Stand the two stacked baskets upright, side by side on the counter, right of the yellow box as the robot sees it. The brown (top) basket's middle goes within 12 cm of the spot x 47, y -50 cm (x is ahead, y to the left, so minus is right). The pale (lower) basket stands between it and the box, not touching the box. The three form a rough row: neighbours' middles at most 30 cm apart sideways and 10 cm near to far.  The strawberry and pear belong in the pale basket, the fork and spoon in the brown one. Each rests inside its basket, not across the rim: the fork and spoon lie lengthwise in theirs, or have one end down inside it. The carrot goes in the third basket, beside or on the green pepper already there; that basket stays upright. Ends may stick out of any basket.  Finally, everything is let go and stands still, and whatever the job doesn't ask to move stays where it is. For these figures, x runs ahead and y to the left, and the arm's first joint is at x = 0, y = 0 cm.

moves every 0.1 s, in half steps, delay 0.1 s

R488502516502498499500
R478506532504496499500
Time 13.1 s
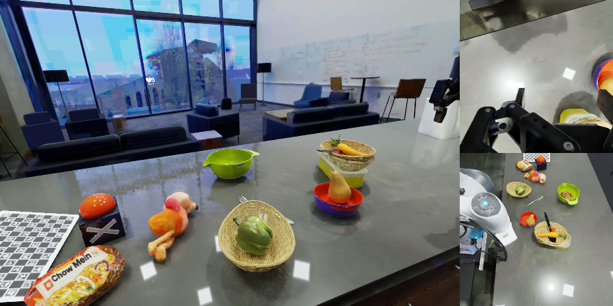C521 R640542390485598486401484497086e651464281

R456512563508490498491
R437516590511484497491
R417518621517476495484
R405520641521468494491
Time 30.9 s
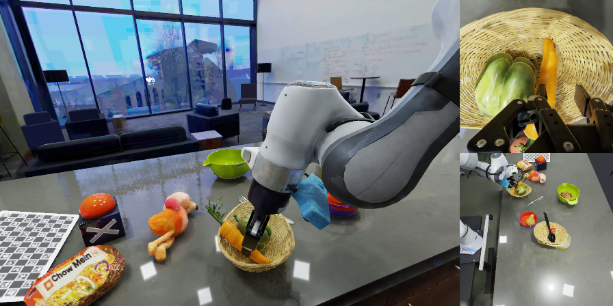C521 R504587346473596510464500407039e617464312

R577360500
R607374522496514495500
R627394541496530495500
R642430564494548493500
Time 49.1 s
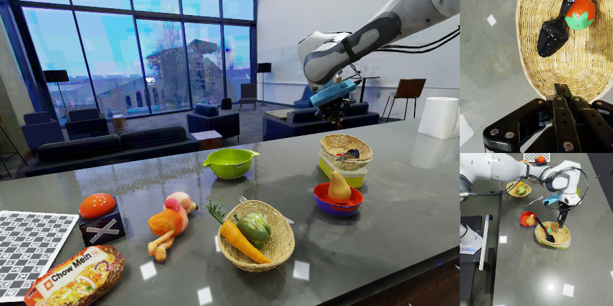C521 R601555461548587509414544526012e617477348

R399498520488530502510
R387500526488532502521
R386504532489530503512
R407508530490522503514
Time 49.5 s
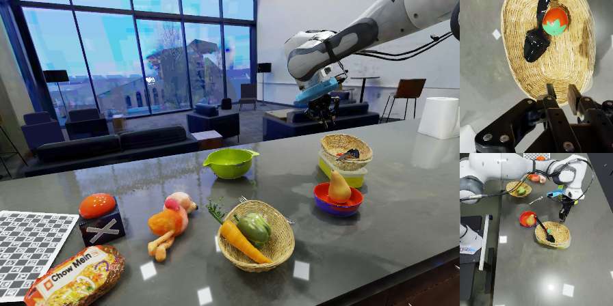C521 R589555461549587499419546536029e610486355

R425506529493516504506
R451498523495510504500
R467496514495506506500
R477494507497504505500
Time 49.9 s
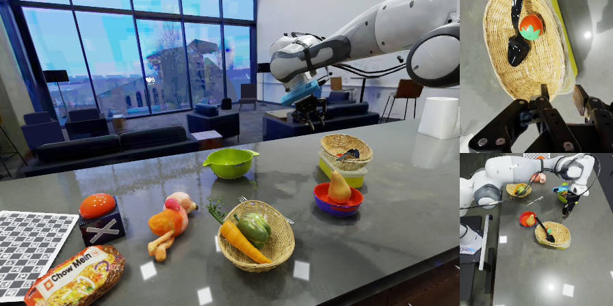C521 R581556465549587495421547540036e604498363

R484494501497502505500
R489494497495502506500
R490494495495502504500
R490494495495502504500
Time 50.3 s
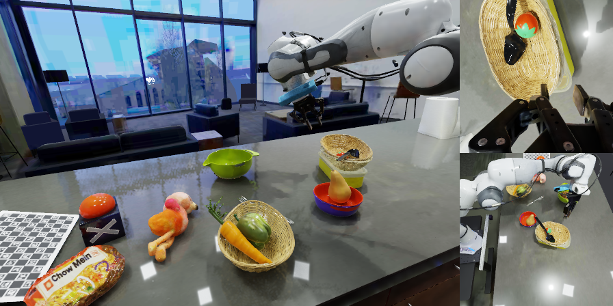C521 R580556466549587495421546541036e603501364

R490496495495502504500
R490498495495502504500
R492498494495502504500
R492498494495500504500
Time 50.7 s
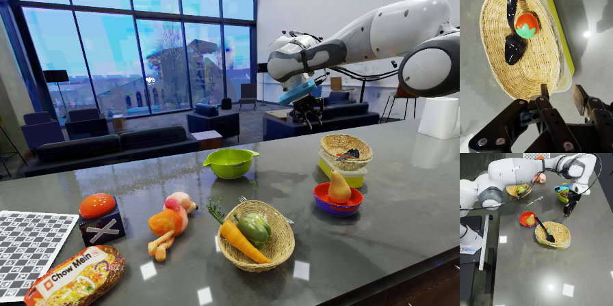C521 R580556466549587495421546541036e603502365

R492496494495500506500
R492496494495500506500
R492496494495500506500
R492496494495500506500
R492496494495500506500
R494496495
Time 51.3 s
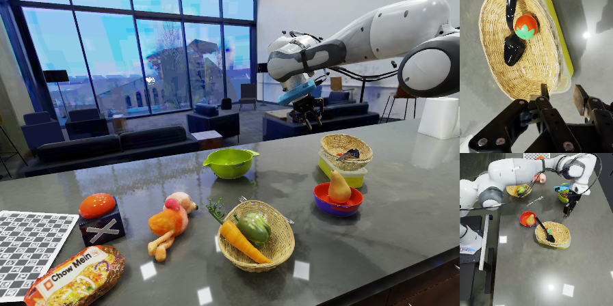C521 R580556465548588494421546541036e603502365

R498496499
hold
hold
hold
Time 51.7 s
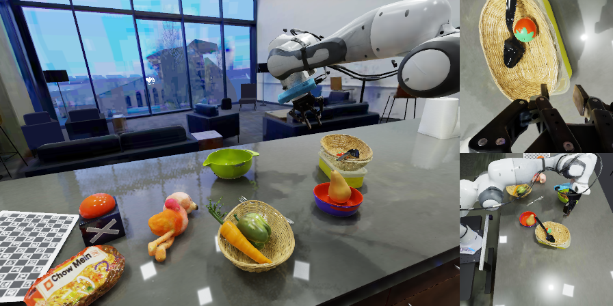C521 R579555465547588493421545541036e603502365

hold
hold
hold
hold
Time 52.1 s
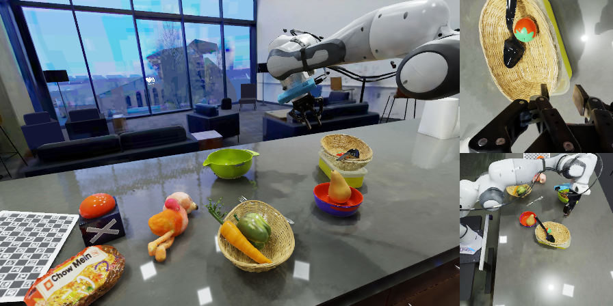C521 R579556465547588493420545540036e603503365

hold
hold
hold
hold
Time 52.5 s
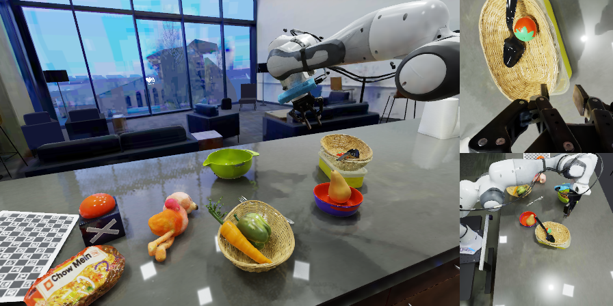C521 R579556465547588493420545540036e603504366

hold
R506516498501502496500
R511530501503504491500
R519550501503504491500
R526564503505504488500
R532570501508504491500
R537570499508504491500
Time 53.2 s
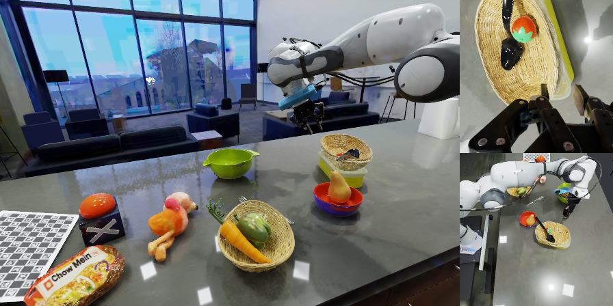C521 R582564466549587491422548540036e603504366

R540562494508504493500
R542552487507502494500
R537536485507502496500
R533524484507502496500
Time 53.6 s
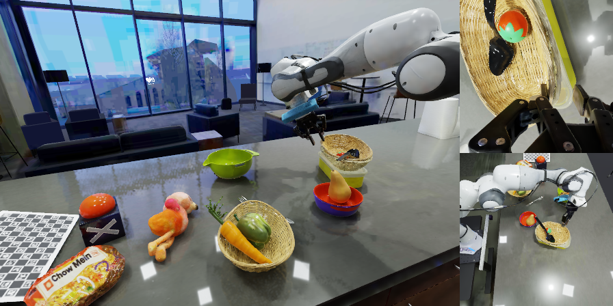C521 R586574467550586491423549541036e604503366

R523510485507502496500
R515500487507500496500
R509496489507500496464
R508494491509500495464
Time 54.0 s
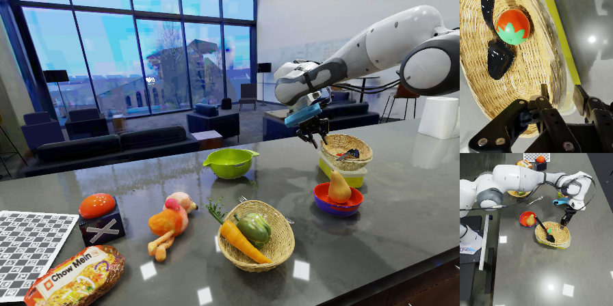C521 R588576466550586490423549541032e605501365

R508496491509500495468
R508496491509500495477
R506496492507500496487
R503500491508500498491
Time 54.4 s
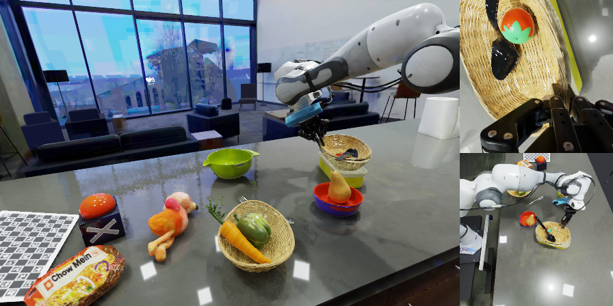C521 R589576466550586491423549541009e605500365

R504500493507500496491
R504500493507500496491
R504500493507500496491
R504500493507500496491
R504500493507500496491
R504500493507500496491
R504500493507500496491
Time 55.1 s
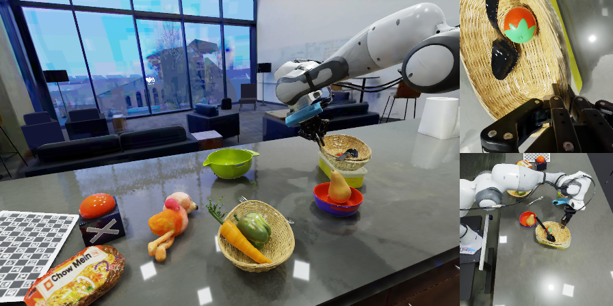C521 R589575466550586492423549541009e606499364

R503502489505500496491
R504504484
R506508484
R508510485
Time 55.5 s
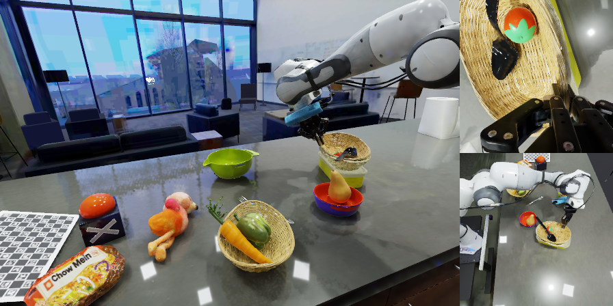C521 R588574466550586495423547543009e606497363

R509512487
R507512488
R507512489
R507512489
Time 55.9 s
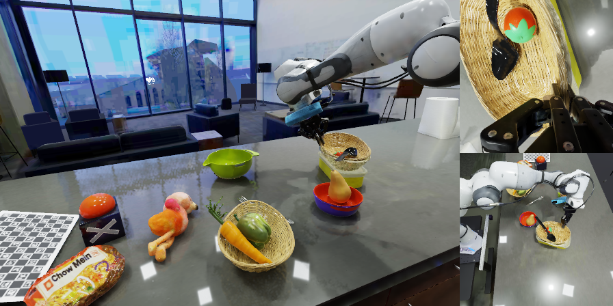C521 R588574466550586495423547543009e606497363

R507512489
R507512489
R507512489
R507512489
R505510490
R502508493
R502508493
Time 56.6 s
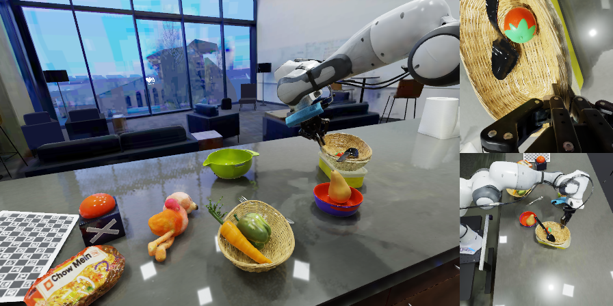C521 R589575465551586494423548542009e606496363

R501506496
R499506498
R500506500
R500506500
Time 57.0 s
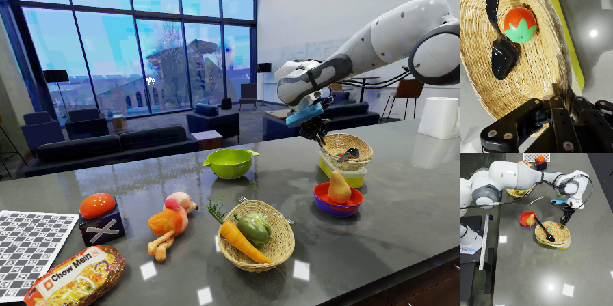C521 R589575465551586494424549542009e606496362

R500506500
R500506500
R500506500
R500506500
R500506500
R500496500
R498486501
R498478501
R498468501
R498462501
R500458500
R499462498
R499470498
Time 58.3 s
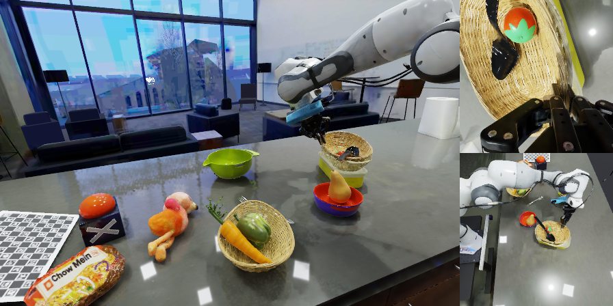C521 R589572465551586495423548543009e607495362

R499476498
R499480498
R499482498
R499482498
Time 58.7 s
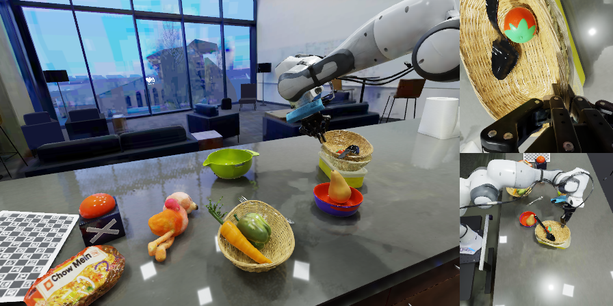C521 R589571465551586495424548543009e607495362

R500484500
R501486502
R501488502
R501488502
R501488502
R501488502
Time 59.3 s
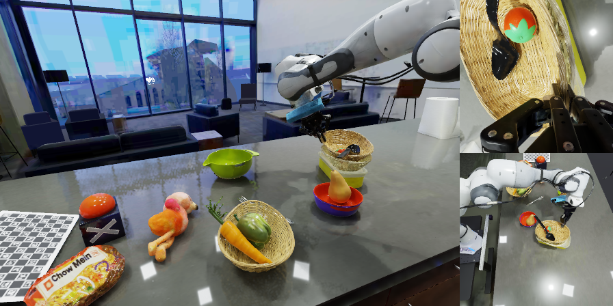C521 R589570464551586494424548543009e607495361

R499490504
R499494504
R499500504
R499504504
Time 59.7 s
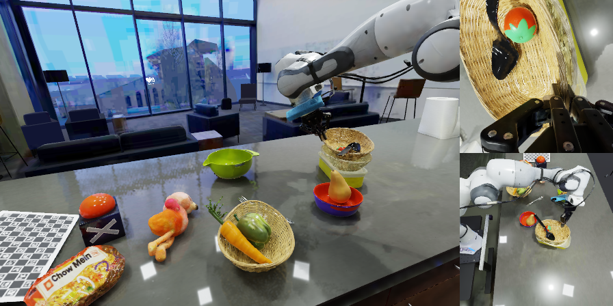C521 R589568464551586494424548544009e607495362

R499504504
R499506504
R499504504
R499506504
R499506504
R499506504
R499506504
R499506504
R499504504
R499504504
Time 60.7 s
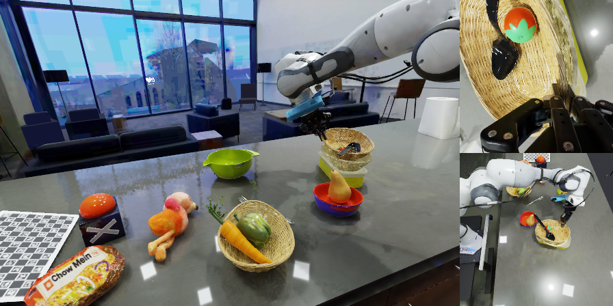C521 R589569464551586494424549543009e607495362

R499502504
hold
hold
hold
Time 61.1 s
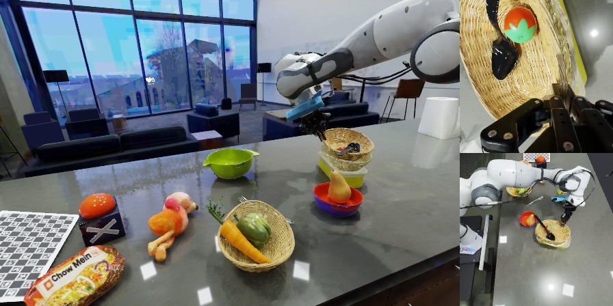C521 R589569465551586494424549542009e606495362

hold
R505484494497498503491
R507466489495496506491
R511450482490494509491
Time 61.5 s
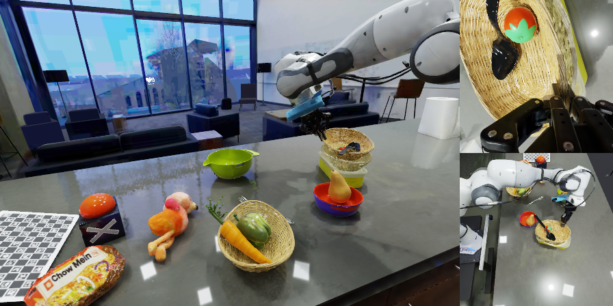C521 R590568465552585494423549541009e607495362

R517438474488492514491
R540442473488494514491
R561452473489494514491
R593476476489494512491
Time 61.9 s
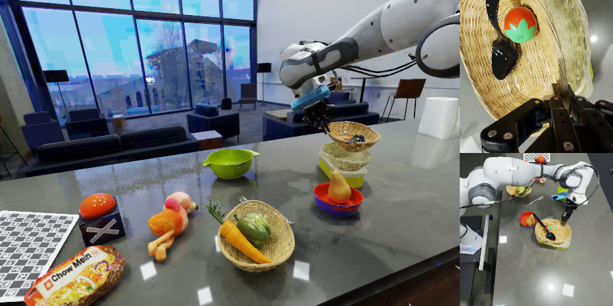C521 R594559464550586492420549535009e610492361

R615496474486492510491
R627510477486492510491
R630518480488490510491
R629522484490490509491
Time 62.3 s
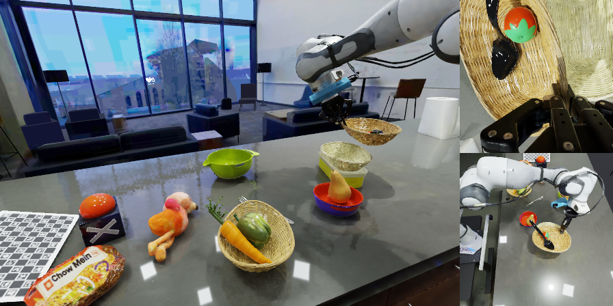C521 R613558464549586487419551529009e616487359

R628524487492490509491
R625528494497492509491
R623530499498496507491
R623536505500498506491
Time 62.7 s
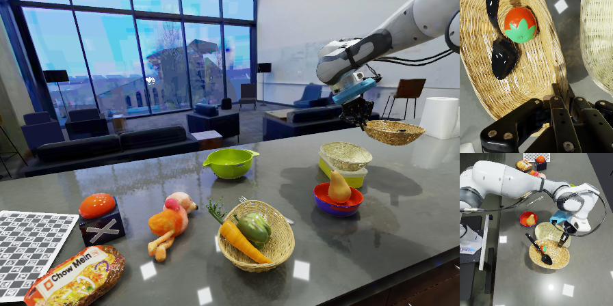C521 R634561465548586484417550524009e623485359

R621540512
R618544519502500506491
R616548524
R616554530499500504491
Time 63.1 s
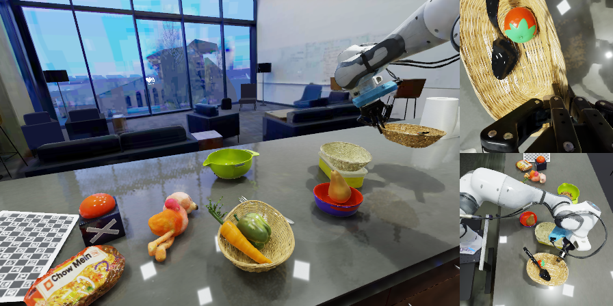C521 R653566467547586482417550524009e629485362

R615556534
R615554541501502504491
R614552545
R599556543502502506491
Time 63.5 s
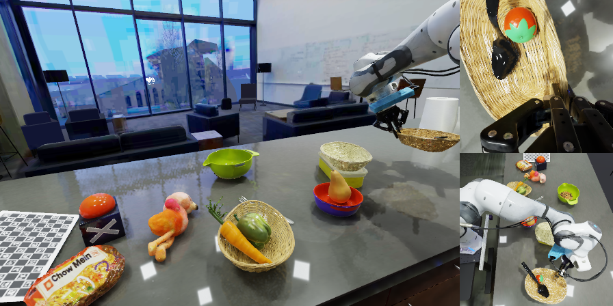C521 R672573471548586480417551523009e634490366

R585562541502502506491
R561566536504502505491
R541566534506500505491
R525568528506502505491
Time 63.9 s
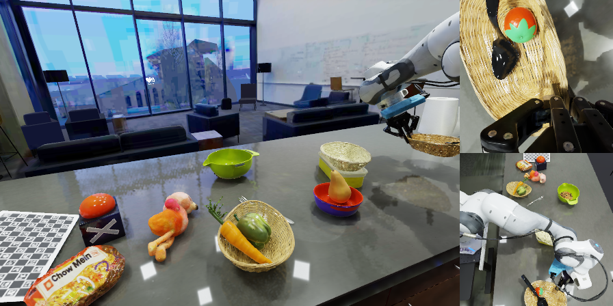C521 R685581474548585478418552523009e638497372

R515568523506502507491
R508568520506502507491
R507570517506504507491
R504562513506504507491
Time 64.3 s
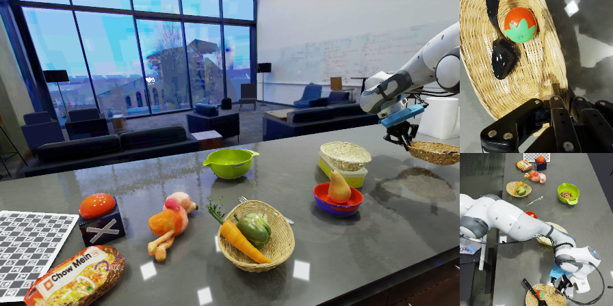C521 R686591475547585478417552523009e639502375

R502554514508504506491
R502536512507504504491
R501520510507506504491
R499510511509506503525
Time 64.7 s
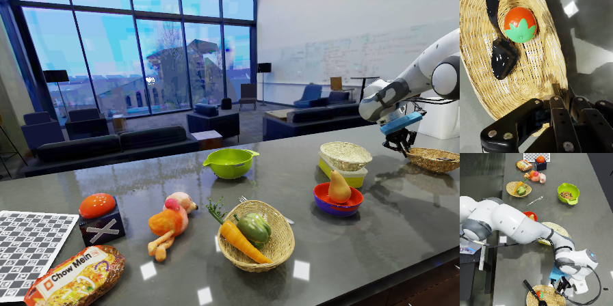C521 R687596476547585478417552522009e639505376

R498512509508506506525
R500512506508506506524
R500512506508506506515
R500512506507506504506
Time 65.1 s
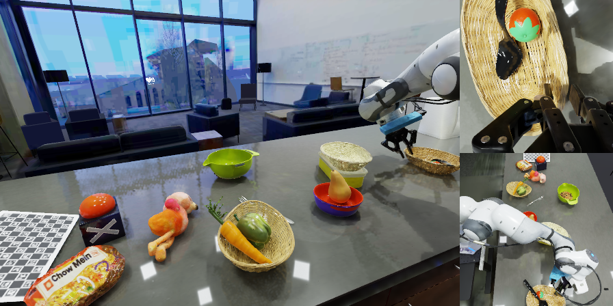C521 R687596476547585478417552522034e639505376

R500512506507506504500
R500512506508506506500
R500512506508506506500
R500512506508506506500
R498512507508506506500
R498512507508506506500
R499510504507506504500
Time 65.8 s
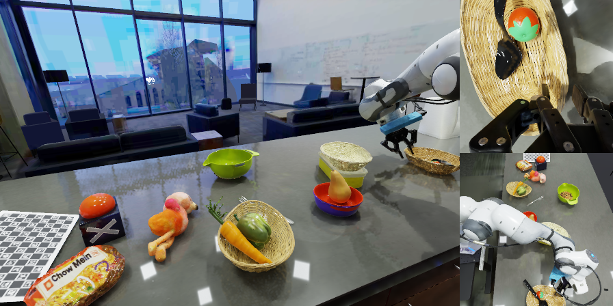C521 R687596476547586478417551523034e639505376

R499510504505504503500
R497510503505504503500
R497510503505504503500
R497510503505504503500
R497510503505504503500
R497510503505504503500
R499508502505504503500
R498506501505504503500
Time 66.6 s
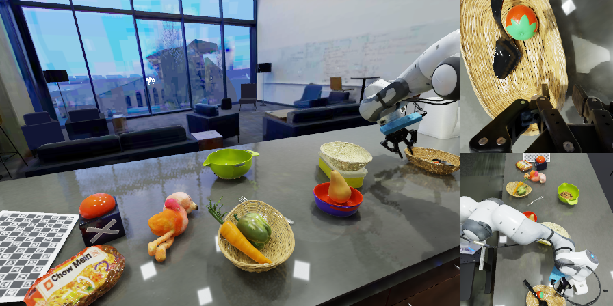C521 R687597477546586479417550524034e640505377

R499504498
R497502497
R496502495
R496502495
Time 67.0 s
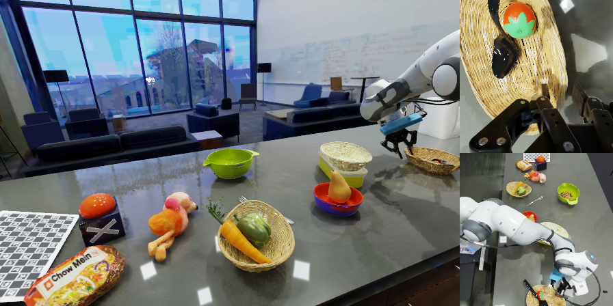C521 R687597478545587480417549526034e640505377

R496502495
R496502495
R496502495
R496502495
R496502495
R496502495
R498500494
R498498494
R499494496
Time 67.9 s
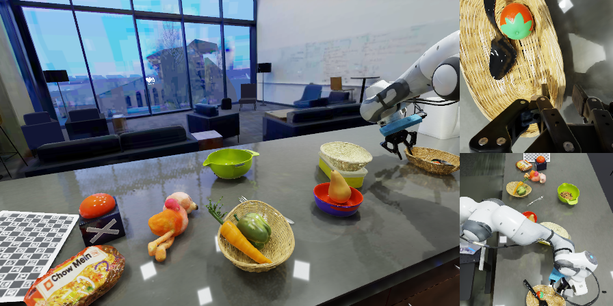C521 R687598477545587480417549526034e640505377

R499494496
R499492496
R499492496
R499492496
R490476501
R482460503
R468430505
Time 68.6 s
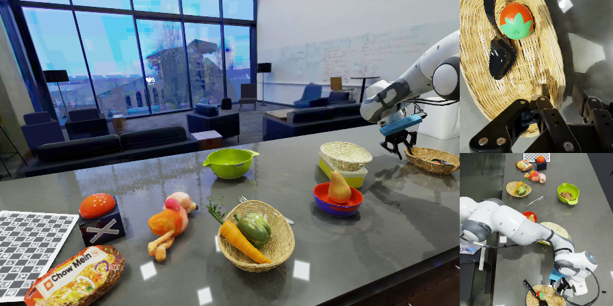C521 R686597478545587481417549526034e640504376

R457406504
R461394482501504502500
R470392461504506505500
R492406417517512516500
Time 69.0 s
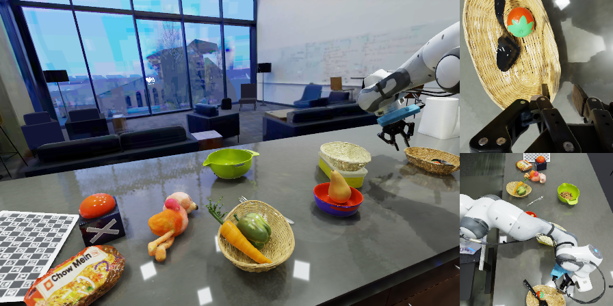C521 R681584479543589484416546528034e639497371

R511418378526518524500
R526428344539524532500
R533430317545528539500
R527442306541526540500
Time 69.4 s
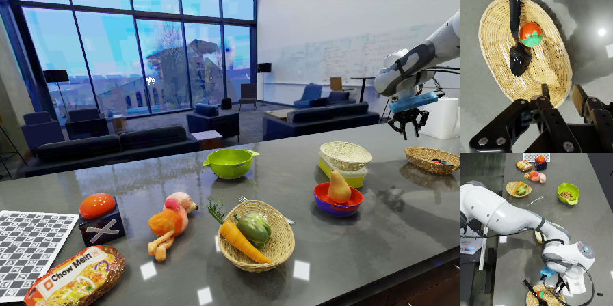C521 R686569469531595498415529544034e642480355

R515466299534522538500
R502488326526516530500
R496486363523510520500
R494484404517504514500
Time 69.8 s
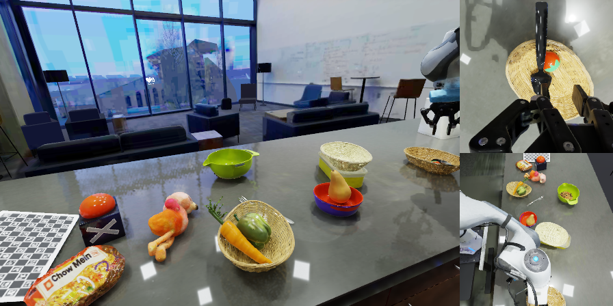C521 R691564445517598511419507558034e646465330

R494484431511500509500
R496490457506496507500
R497496478503496503500
R501500489
